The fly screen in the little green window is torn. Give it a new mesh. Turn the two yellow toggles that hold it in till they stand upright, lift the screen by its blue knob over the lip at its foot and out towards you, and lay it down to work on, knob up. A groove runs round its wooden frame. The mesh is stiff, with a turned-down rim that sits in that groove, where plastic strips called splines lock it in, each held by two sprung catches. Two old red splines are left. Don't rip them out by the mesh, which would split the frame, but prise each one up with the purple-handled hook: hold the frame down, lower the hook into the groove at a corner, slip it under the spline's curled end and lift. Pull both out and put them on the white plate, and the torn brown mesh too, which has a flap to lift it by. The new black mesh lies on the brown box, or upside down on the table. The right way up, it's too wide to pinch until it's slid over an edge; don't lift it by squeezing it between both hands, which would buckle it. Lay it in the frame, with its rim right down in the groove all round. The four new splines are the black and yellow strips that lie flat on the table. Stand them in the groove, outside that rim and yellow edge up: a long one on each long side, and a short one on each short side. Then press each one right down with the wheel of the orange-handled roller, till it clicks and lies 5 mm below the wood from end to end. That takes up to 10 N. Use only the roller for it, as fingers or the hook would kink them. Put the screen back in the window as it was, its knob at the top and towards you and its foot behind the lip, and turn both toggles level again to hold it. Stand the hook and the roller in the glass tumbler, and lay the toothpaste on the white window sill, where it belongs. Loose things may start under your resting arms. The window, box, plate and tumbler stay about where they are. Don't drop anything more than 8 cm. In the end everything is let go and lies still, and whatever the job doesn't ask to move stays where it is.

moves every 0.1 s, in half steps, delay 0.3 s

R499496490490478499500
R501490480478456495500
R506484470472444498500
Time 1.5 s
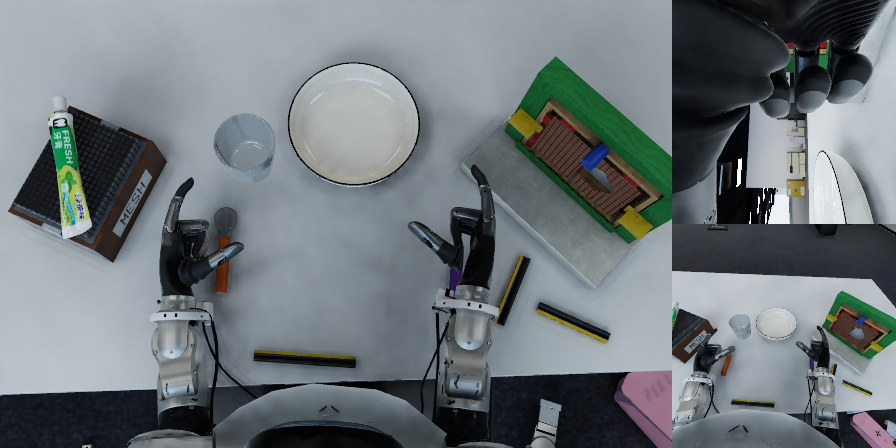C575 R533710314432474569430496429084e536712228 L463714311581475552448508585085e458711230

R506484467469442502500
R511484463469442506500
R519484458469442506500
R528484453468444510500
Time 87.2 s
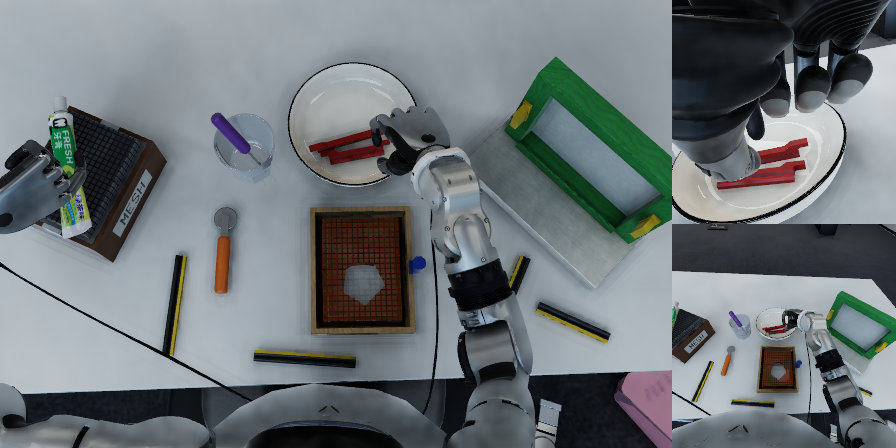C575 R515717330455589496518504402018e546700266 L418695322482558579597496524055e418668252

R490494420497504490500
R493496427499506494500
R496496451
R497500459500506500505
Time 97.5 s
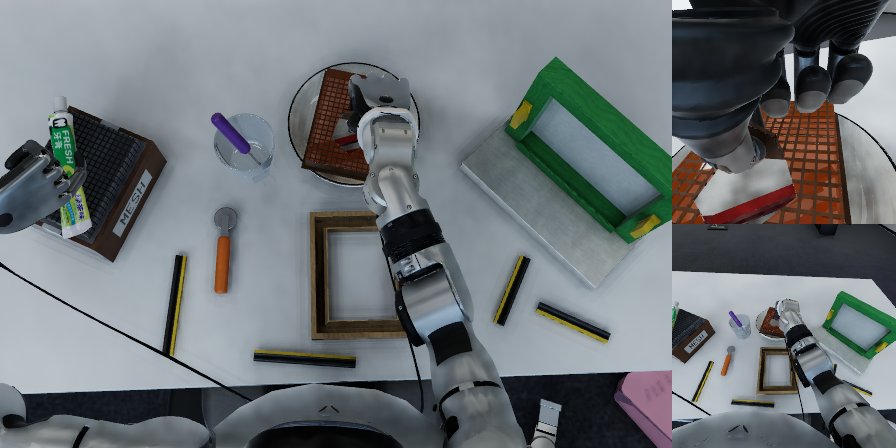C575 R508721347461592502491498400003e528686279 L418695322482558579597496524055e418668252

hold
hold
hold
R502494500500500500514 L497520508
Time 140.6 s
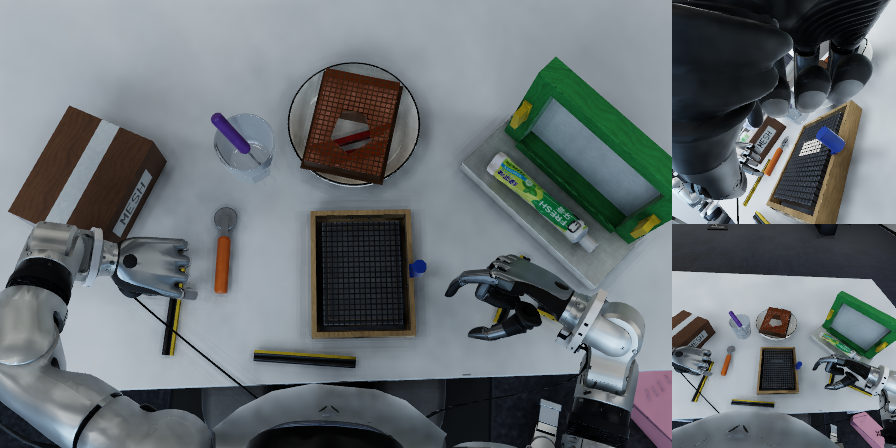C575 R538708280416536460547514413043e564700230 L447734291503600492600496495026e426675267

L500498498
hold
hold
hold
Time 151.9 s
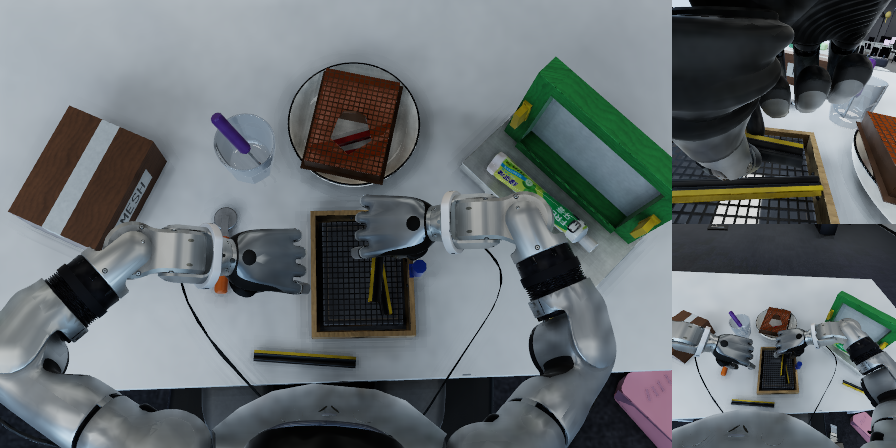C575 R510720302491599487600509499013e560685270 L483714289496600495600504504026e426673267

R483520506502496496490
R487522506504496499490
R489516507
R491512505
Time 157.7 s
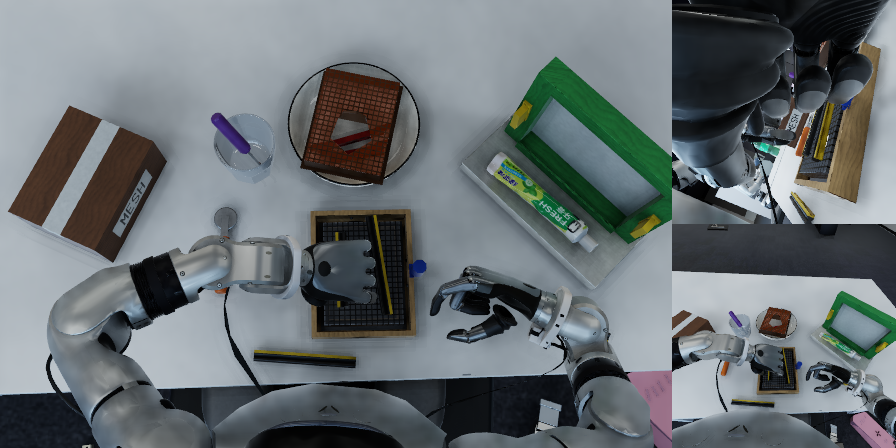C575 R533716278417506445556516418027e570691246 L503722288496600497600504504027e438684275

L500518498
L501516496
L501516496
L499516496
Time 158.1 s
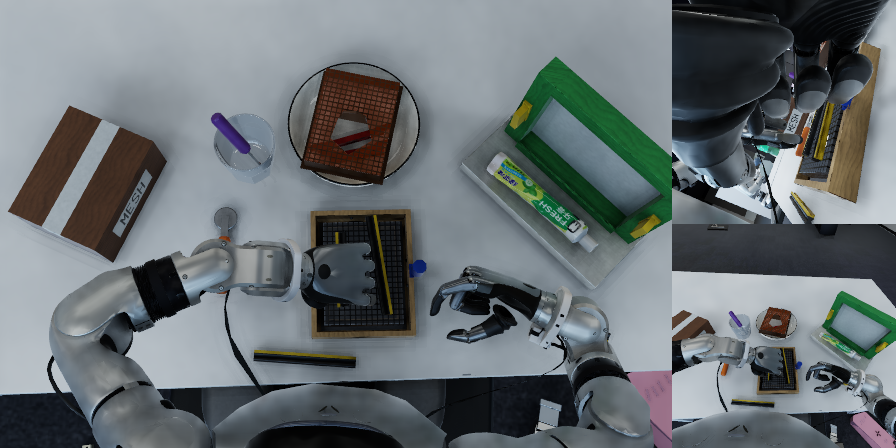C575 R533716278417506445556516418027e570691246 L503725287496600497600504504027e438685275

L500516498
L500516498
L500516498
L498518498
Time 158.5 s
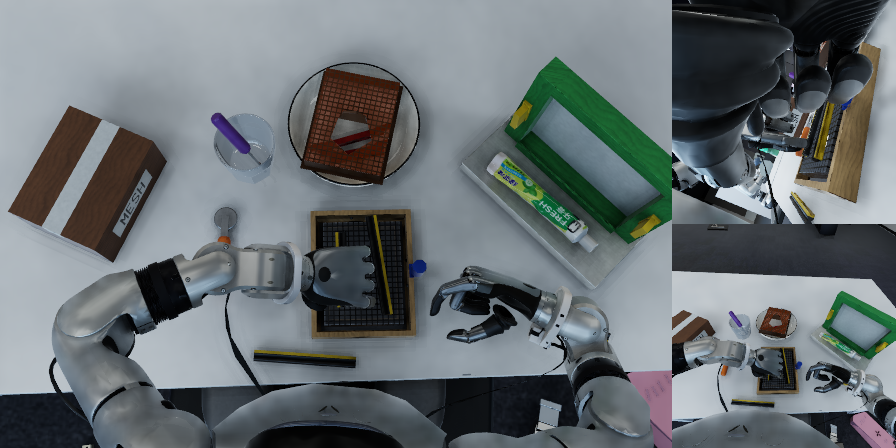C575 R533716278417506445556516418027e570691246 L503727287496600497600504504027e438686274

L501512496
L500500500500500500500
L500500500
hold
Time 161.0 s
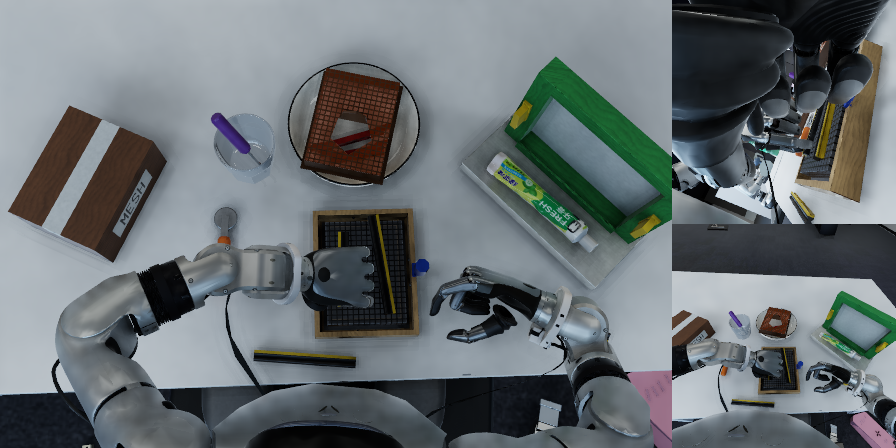C575 R533716278417506445556516418027e570691246 L504729287498600496600502504013e438686274

L498504498
L498502498
L498502498
L498470498
L500438498
L516422502486486496490
L529426510473470490490
L537442511459456491490
L543450514453450490490
L543460514448448495490
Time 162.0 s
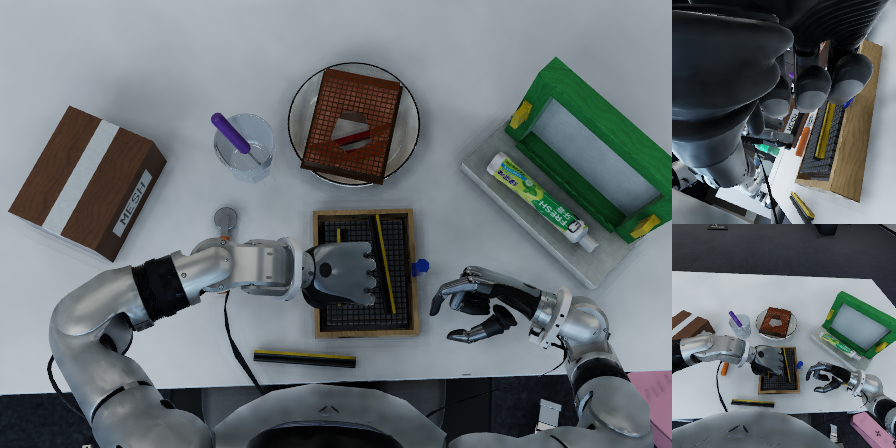C575 R533716278417506445556516418027e570691246 L505720287497599488599504511013e439684276

L537468513445448503490
L529476510444452511490
L525482507443454517490
L520488501443456523490
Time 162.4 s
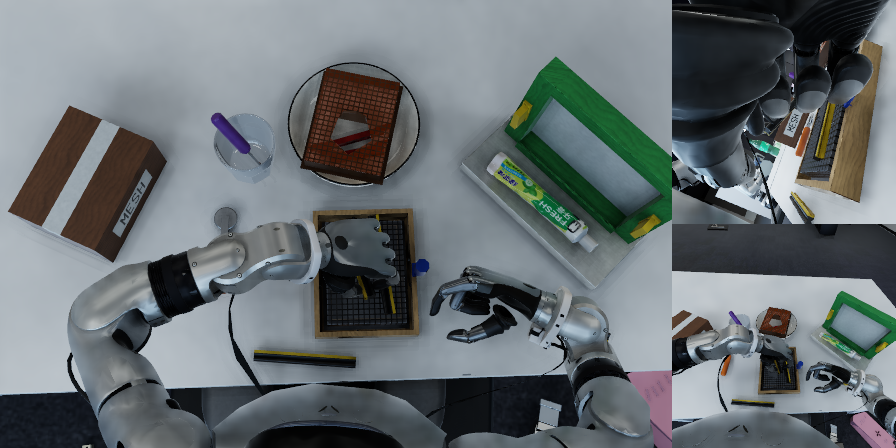C575 R533716278417506445556516418027e570691246 L513714288507591459592510538013e444686278

L517492496442456527490
L513496492444460531490
L512498487445462535490
L508500483447466540490
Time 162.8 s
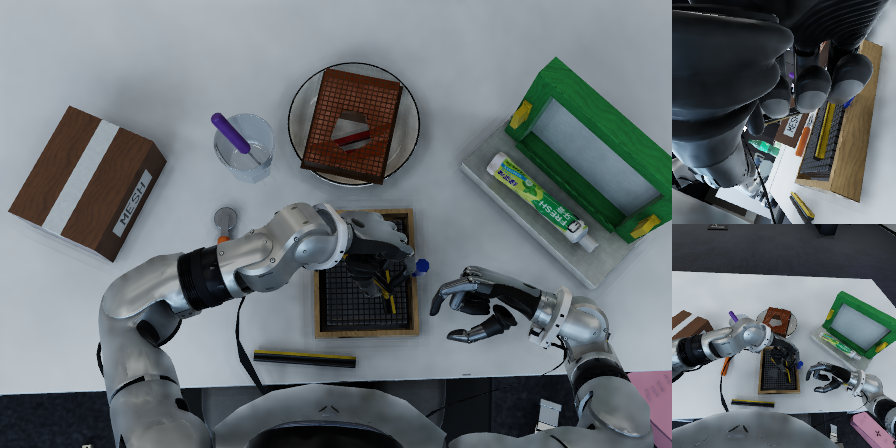C575 R533716278417506445556516418027e570691246 L517712288510572432577537551013e451687280

L503504480446468542490
L501506476448470546490
L499506474448470548490
L499522480461478537490
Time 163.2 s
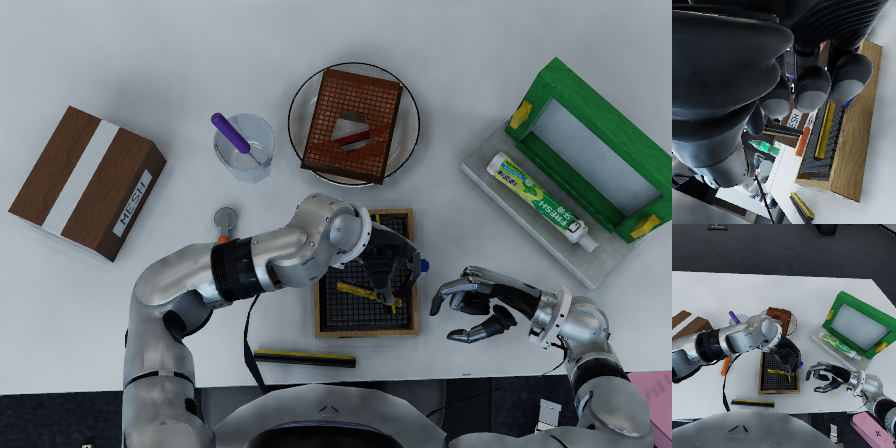C575 R533716278417506445556516418027e570691246 L519713285512549414555569547013e460685283

L498538488475484525490
L499528496489492511490
L498512500498498504490
hold
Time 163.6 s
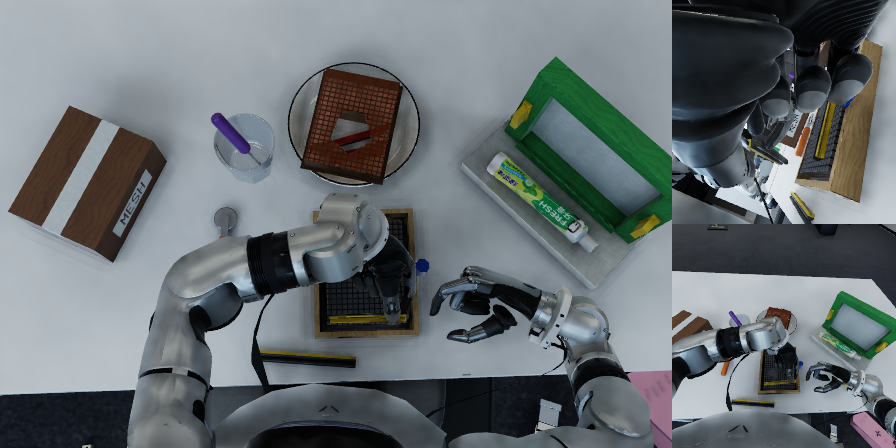C575 R533716278417506445556516418027e570691246 L519717281516529406531589532013e467684284

hold
hold
L502498502
hold
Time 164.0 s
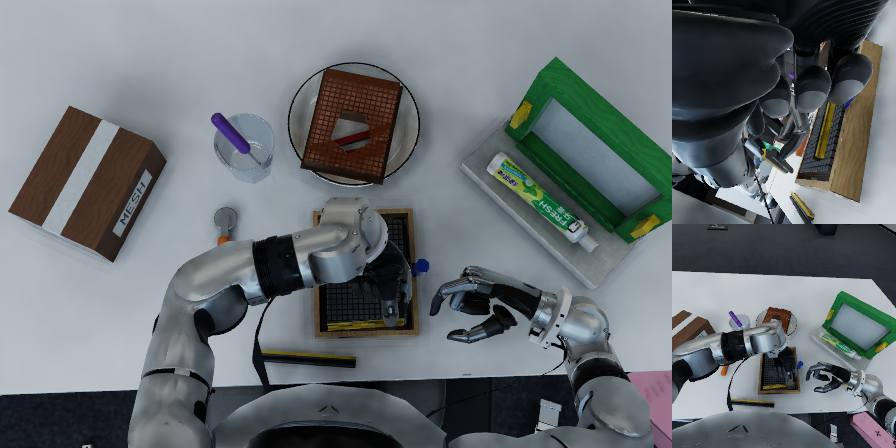C575 R533716278417506445556516418027e570691246 L519719280516527405529590531013e467685283

hold
hold
hold
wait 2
L498504500500498502490
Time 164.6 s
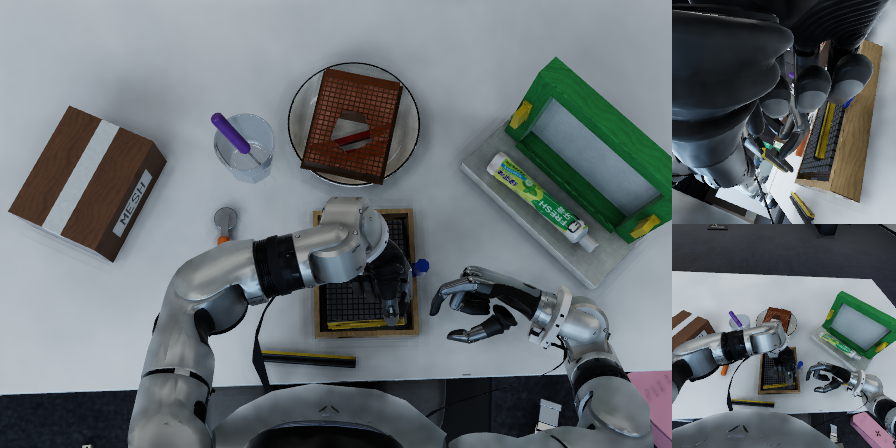C575 R533716278417506445556516418027e570691246 L519719281516528405529590532013e467685283

L496510498501498504490
L496512498
L497514496
L498516498
L498514500
L498516500
L500518498
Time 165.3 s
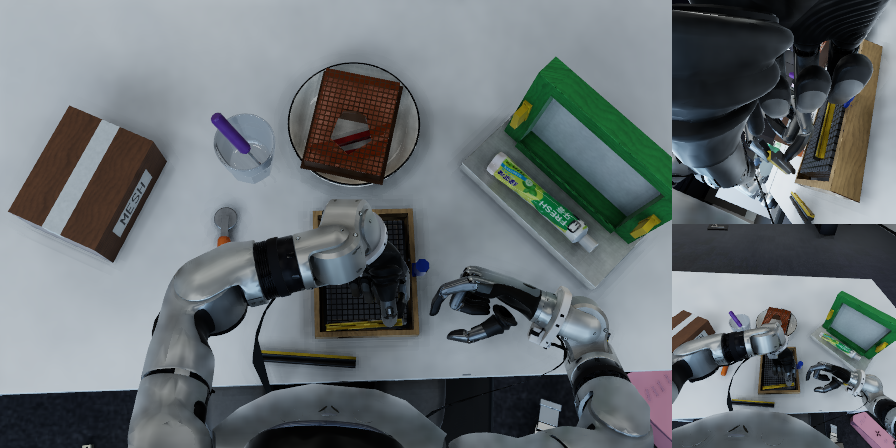C575 R533716278417506445556516418027e570691246 L519721280517528406528591532013e467685283

L500516500
L500510500
L500504500
hold
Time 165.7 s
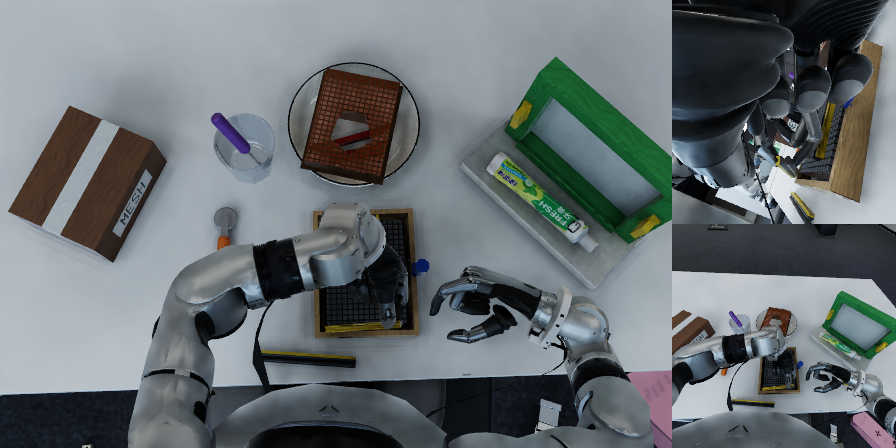C575 R533716278417506445556516418027e570691246 L519723280517528405528591532013e467686282

hold
L500502500500498502514
L500500500
L498500500500500502507
L498498500
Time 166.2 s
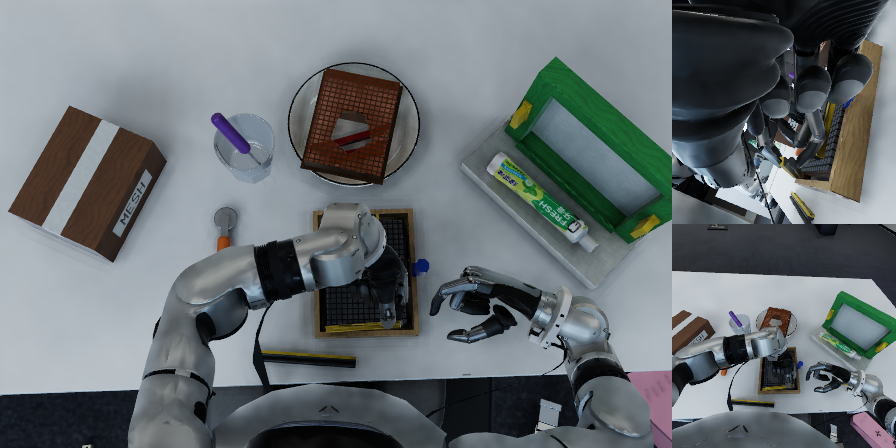C575 R533716278417506445556516418027e570691246 L519724280516528405528591532013e467687282

L496490512
L497484526
L494458531502500498500
L492436531504498497500
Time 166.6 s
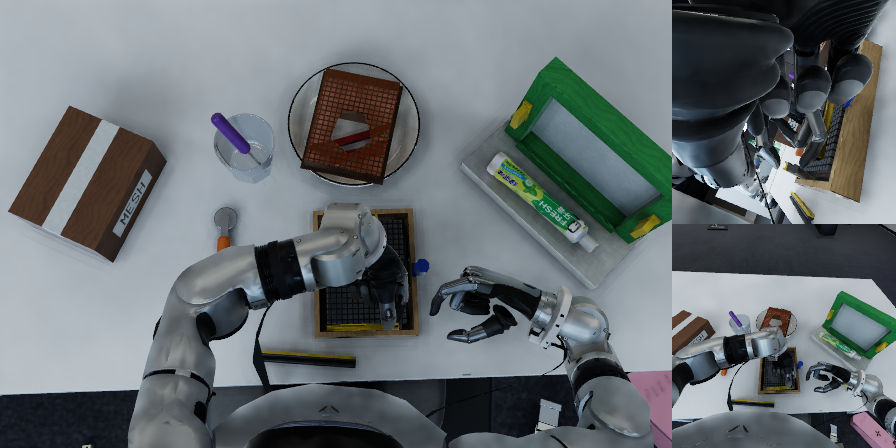C575 R533716278417506445556516418027e570691246 L519723281516529406527591532018e468686283

L486442532528502487500
L481462536551504480500
L477478541568506476500
L478482548572506475500
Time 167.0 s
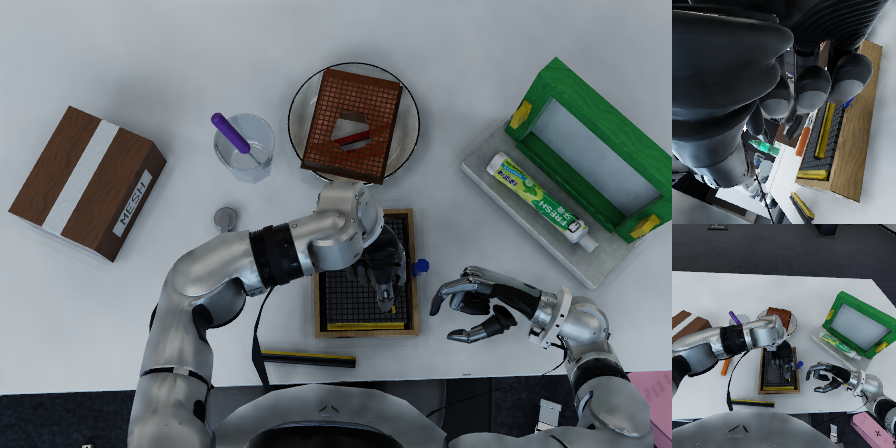C575 R533716278417506445556516418027e570691246 L517716287517534408528588538018e465682285

L478482550574506475500
L478482550574508475500
L474478549575514479505
L470476549577520484505
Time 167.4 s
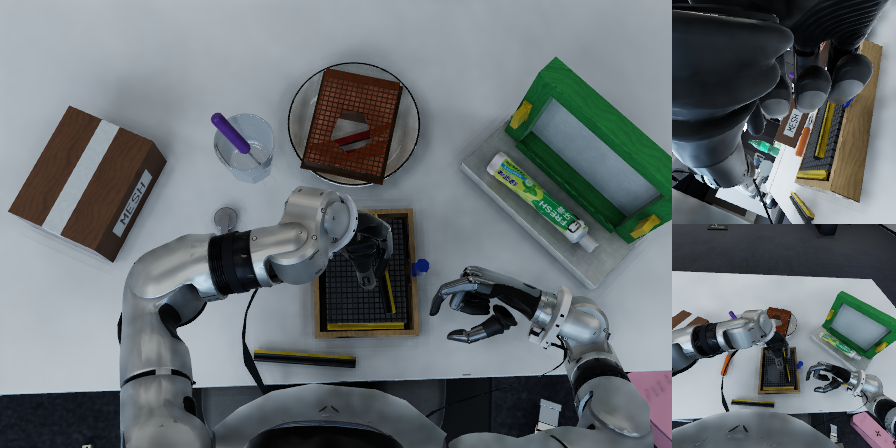C575 R533716278417506445556516418027e570691246 L511714294521566428539562568019e454682284

L468474546578522488500
L467476540576524490500
L463478534574528491500
L462480529573532493500
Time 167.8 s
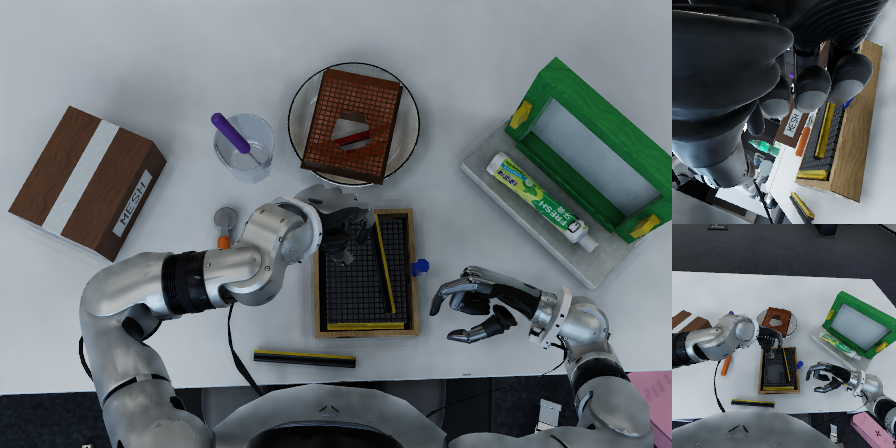C575 R533716278417506445556516418027e570691246 L505711303524589461550523584021e443682279

L459484523568540501505
L457486519566546506505
L450496514559550512505
L443506507553552513500
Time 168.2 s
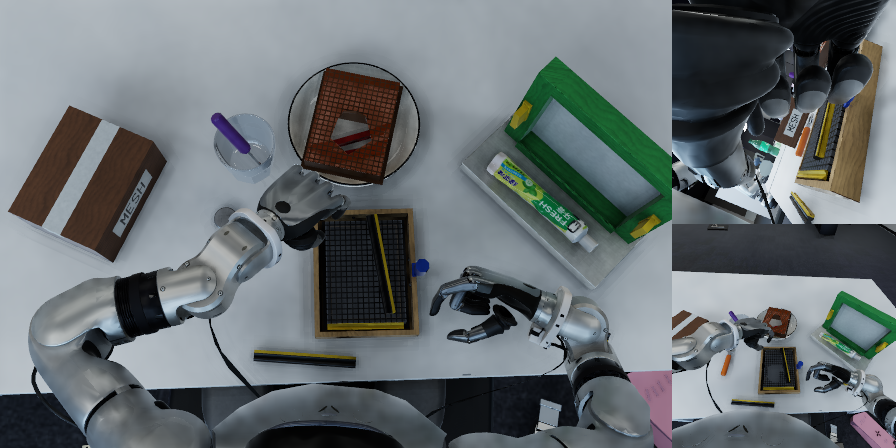C575 R533716278417506445556516418027e570691246 L497709308524597498563486576022e432680271

L432520497538558521500
L423530490524564529500
L410540482502562534505
L398546475485556536505
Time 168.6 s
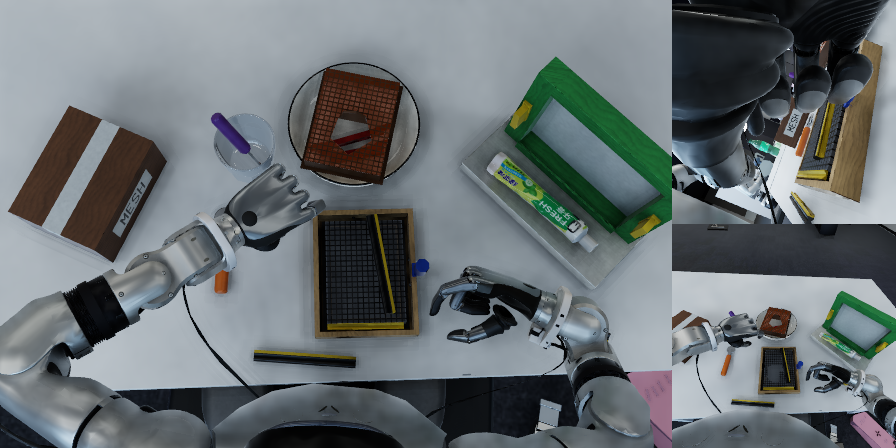C575 R533716278417506445556516418027e570691246 L487710309520595524585471545025e425674266

L387554467467546540505
L380556462456540543500
L417538473466522528500
L451518486480506516500
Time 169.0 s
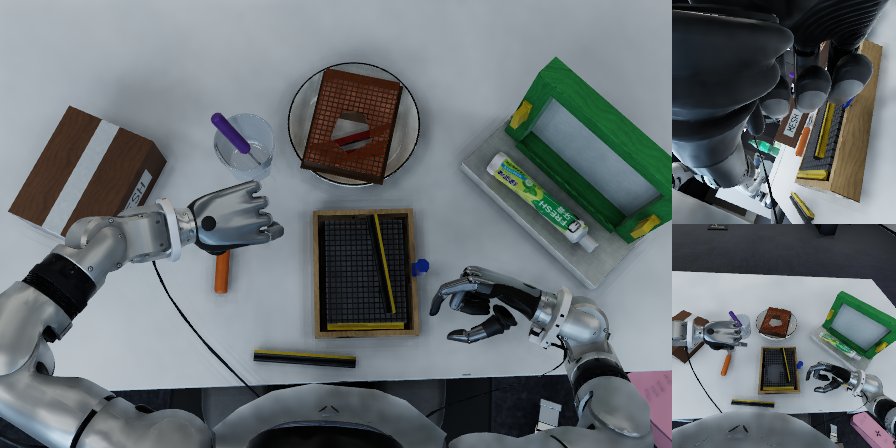C575 R533716278417506445556516418027e570691246 L472717306507598516599491509028e425669267

L482502496494498503500
L496498501
L498496504
L497496506
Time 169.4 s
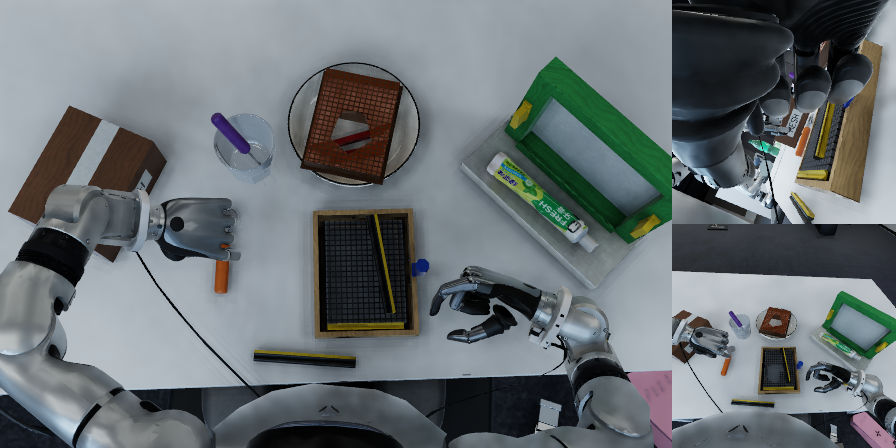C575 R533716278417506445556516418027e570691246 L462722301495600500600505498029e428668271

L498496504
L499496504
L502496502
hold
hold
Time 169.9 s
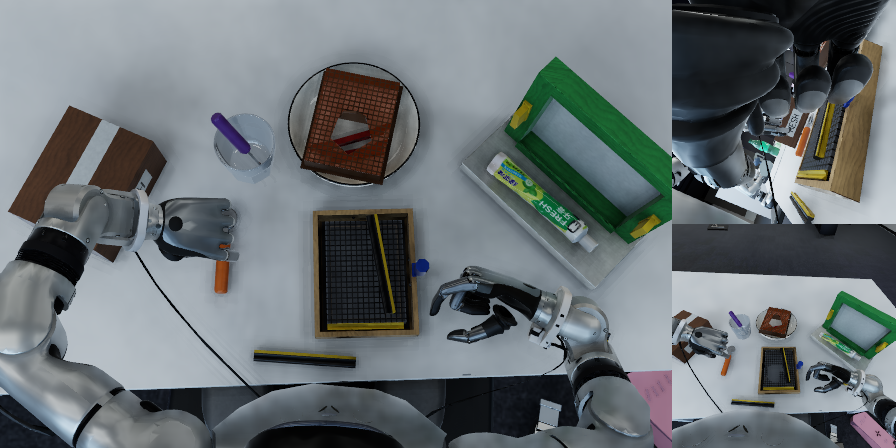C575 R533716278417506445556516418027e571691246 L461722302496600500600504499029e428668271

hold
R484498498511486479500
R466496496522474456500
R457500488532464442500
R457506486538464440500
R464506495546468443500
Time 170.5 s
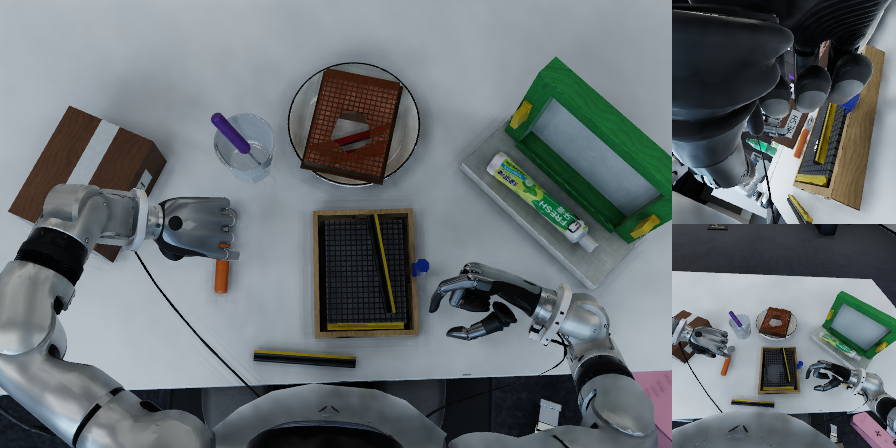C575 R531714279421518441561514422027e572687247 L461722302496600501600504500029e428668271

R471504502551470446500
R477504509560472453500
R482504512566474460500
R486506516569472464500
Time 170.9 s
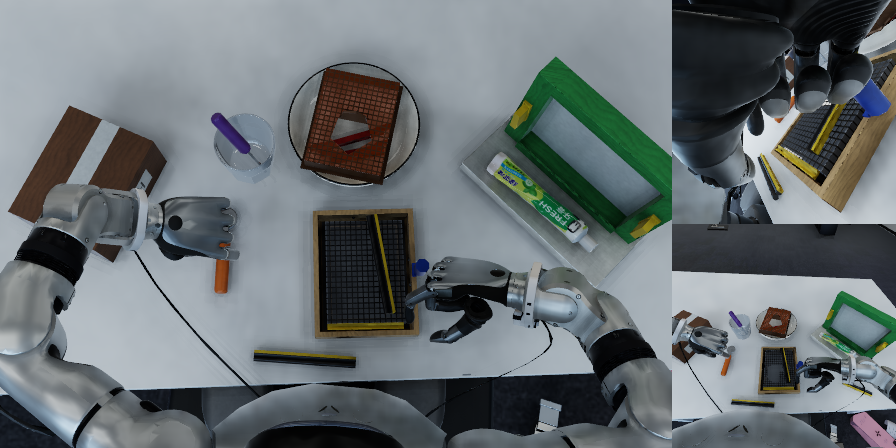C575 R525716277448557436580505440027e576678248 L461722302496600501600504500029e428668271

R487504521571472467500
R489506523572470471500
R489506525574468475500
R489508525573464479500e497520496
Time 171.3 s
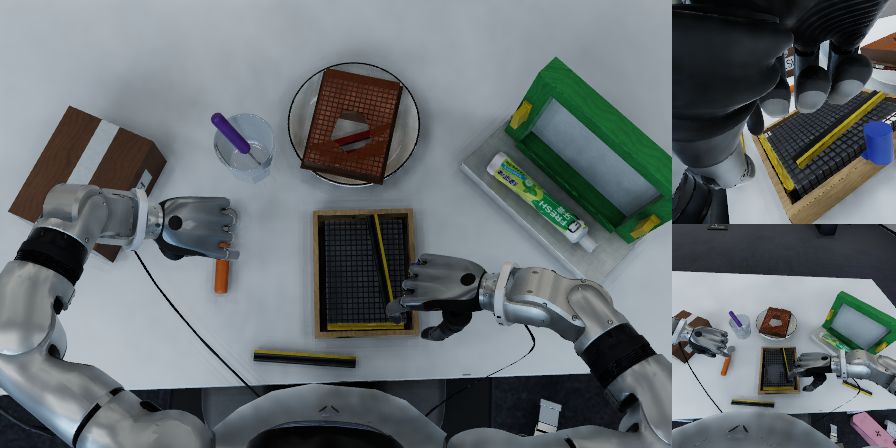C575 R523717278474586457590506457027e577675248 L461722302496600501600504500029e428668271

R485508526573464481500e497526494
R485508526573460483500
R485508524572456485500
R483510522570454487500
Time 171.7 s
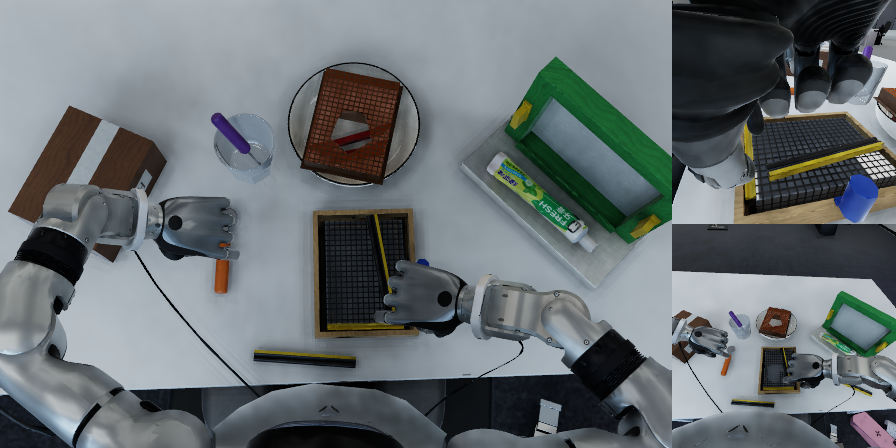C575 R521719281491599492598507479027e577676247 L461722302496600501600504500029e428668271

R484510518570454487500
R488504515547470492500
R493498511525486497500
R493494505508496501500
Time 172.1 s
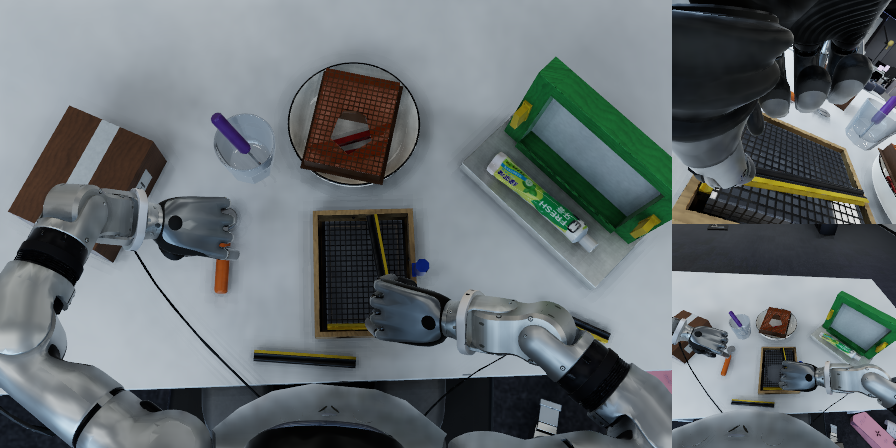C575 R518722284496595530600502508027e576680246 L461722302496600501600504500029e428668271

R494494503
R496494503
R496496503
R496496503
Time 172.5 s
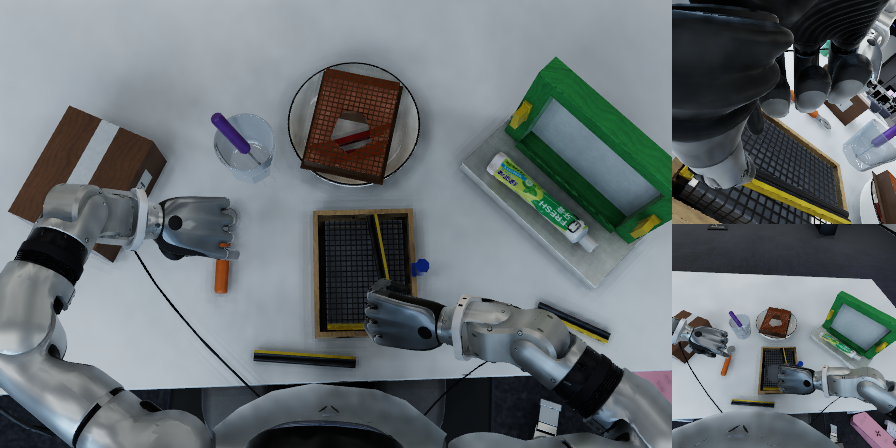C575 R518722284496592538599499514027e576681245 L461722302496600501600504500029e428668271

R498496502
hold
hold
hold
hold
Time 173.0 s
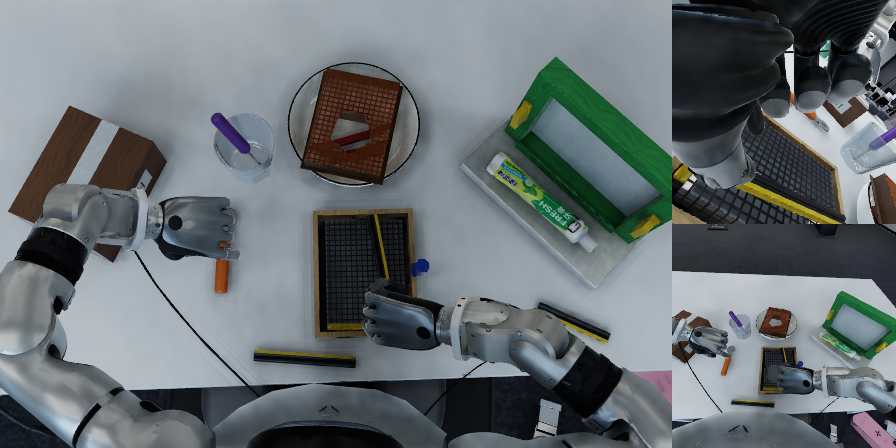C575 R517722285495592539599499514027e576681245 L461722302496600501600504500029e428668271

R502514502
R501524506
R501532506500500500500
R502530502
R502524500
R502520500
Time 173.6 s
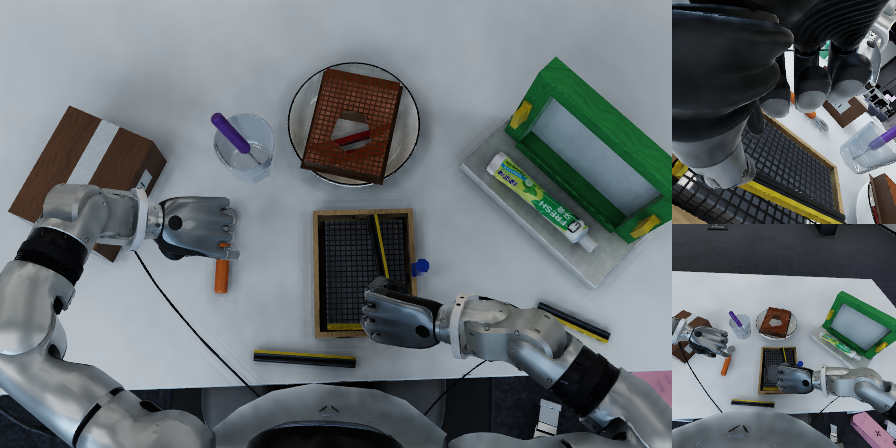C575 R517724286494591540599500514027e575683245 L461722302496600501600504500029e428668271

R500520500
R500520498
R501518496498500500493
R501514496498500500493
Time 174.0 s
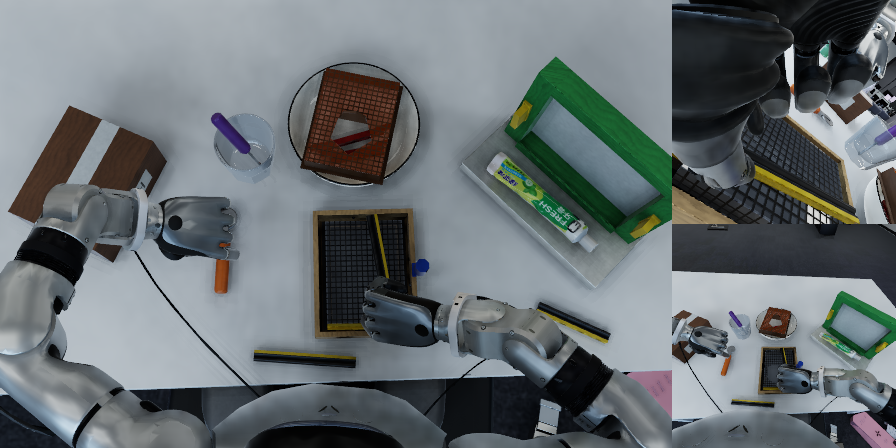C575 R517727286495591540599500514027e574685245 L461722302496600501600504500029e428668271

R501510496498500500490
R500508498498500500492
R501506496498500500492
R499506496498500500495e501494504
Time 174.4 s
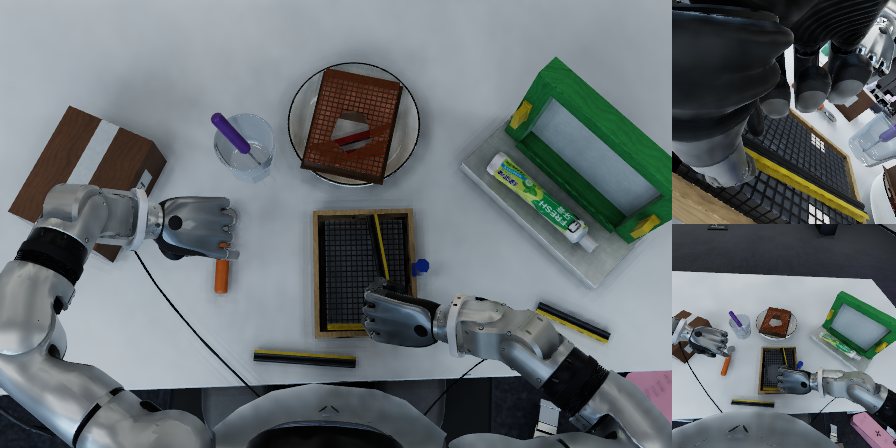C575 R517729286495591540599499515019e574686245 L461722302496600501600504500029e428668271

R499504496e501492504
R501504496
R501504496
R501504496498500500490
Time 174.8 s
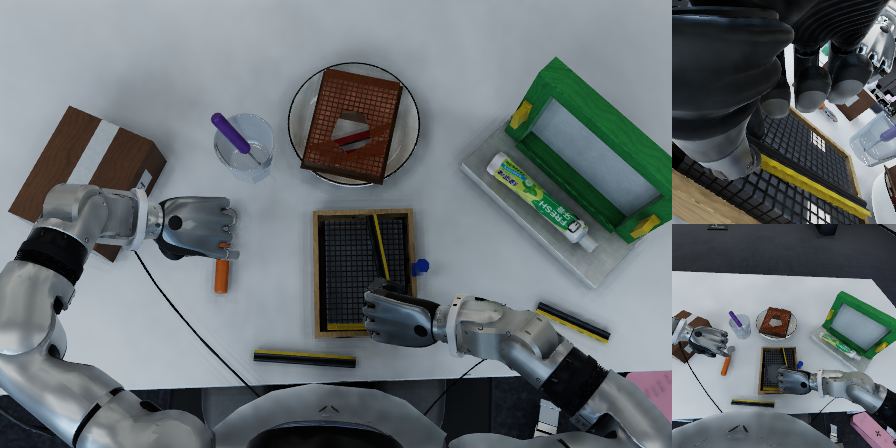C575 R517729287495591541599499515013e574685245 L461722302496600501600504500029e428668271

R501504496498500500490
R501504496498500500490
R500502498
R502502498
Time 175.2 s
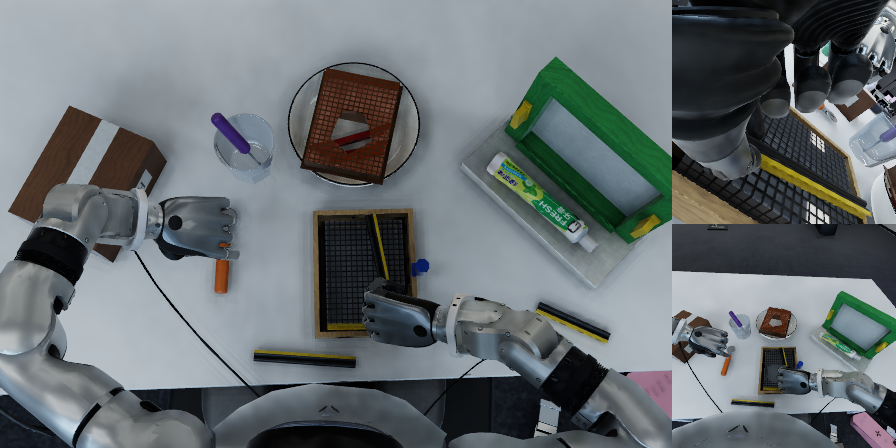C575 R517729287494591541599499515013e574685246 L461722302496600501600504500029e428668271

R502502498
hold
hold
hold
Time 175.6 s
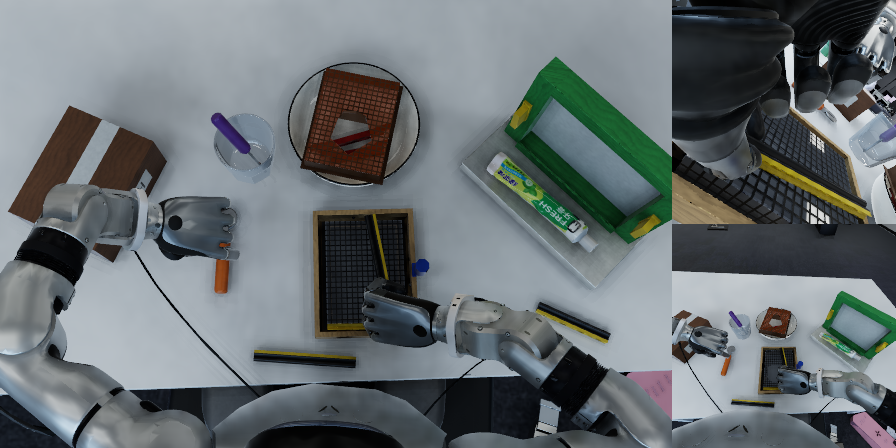C575 R517729286494591541599500514013e574684246 L461722302496600501600504500029e428668271

R502466500
R500430502
R489398523496516516490
R474384543495530536490
R472386563490548549490
R472384579489558557490
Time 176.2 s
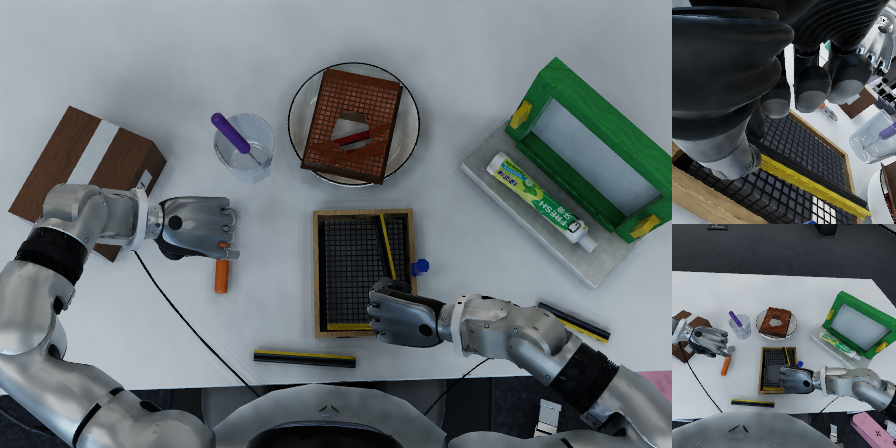C575 R518722287497592538599498512013e575681247 L461722302496600501600504500029e428668271

R475390586484564560490
R485398587480566558490
R493416584473568551490
R500428581466568548490
